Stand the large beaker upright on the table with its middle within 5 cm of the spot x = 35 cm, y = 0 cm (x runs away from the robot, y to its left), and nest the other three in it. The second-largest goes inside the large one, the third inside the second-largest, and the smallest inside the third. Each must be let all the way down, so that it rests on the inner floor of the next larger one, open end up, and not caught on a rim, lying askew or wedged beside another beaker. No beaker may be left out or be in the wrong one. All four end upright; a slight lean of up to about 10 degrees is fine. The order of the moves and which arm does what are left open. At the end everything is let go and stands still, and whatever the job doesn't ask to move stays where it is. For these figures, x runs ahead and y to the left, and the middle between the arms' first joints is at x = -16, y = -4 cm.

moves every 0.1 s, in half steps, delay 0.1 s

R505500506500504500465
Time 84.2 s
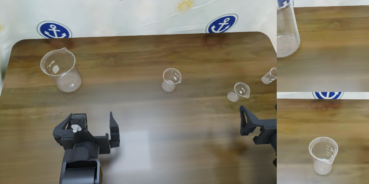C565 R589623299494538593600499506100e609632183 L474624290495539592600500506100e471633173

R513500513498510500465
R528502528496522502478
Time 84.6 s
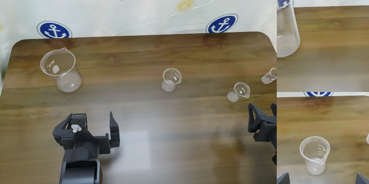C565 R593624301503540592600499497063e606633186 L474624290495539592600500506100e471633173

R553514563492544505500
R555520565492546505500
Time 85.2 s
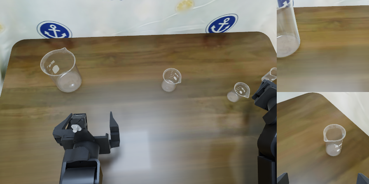C565 R609627317542547578587503451064e592632209 L474624290495539592600500506100e471633173

R527520540492522499500
R518516526494516502500
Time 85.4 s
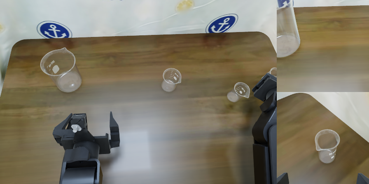C565 R612628322549549572583501444064e591630215 L474624290495539592600500506100e471633173

R513516515494510502500e510488527
R507510507496506500500e515494515
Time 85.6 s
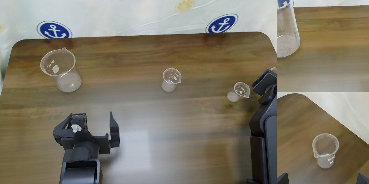C565 R613630324552551569580501439064e591629218 L474624290495539592600500506100e471633173

R504502506
R504496506
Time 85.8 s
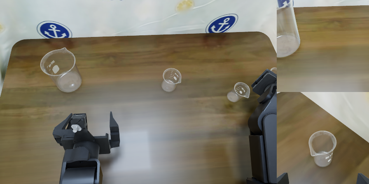C565 R614631324553552567579501438064e592628219 L474624290495539592600500506100e471633173

R504494506
R504496504
R504496504
R504496504
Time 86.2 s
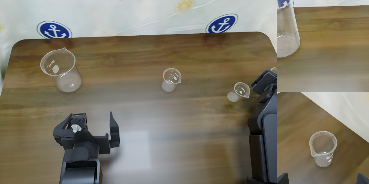C565 R614631324553552567579501438064e592628220 L474624290495539592600500506100e471633173

R504498502
hold
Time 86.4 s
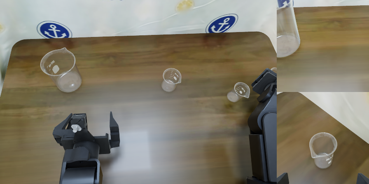C565 R614631324553552567579500438064e592628220 L474624290495539592600500506100e471633173

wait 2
R512510503
R524520506
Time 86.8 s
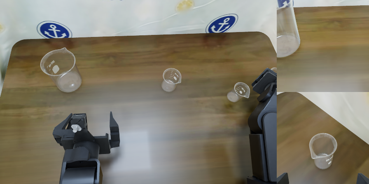C565 R614631325553551568579500438064e592628220 L474624290495539592600500506100e471633173

R540532523
R547536542
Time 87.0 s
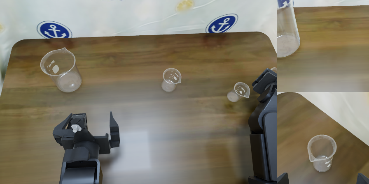C565 R616632326553550568579500439064e594628221 L474624290495539592600500506100e471633173

R549526544
R543516538e531480537
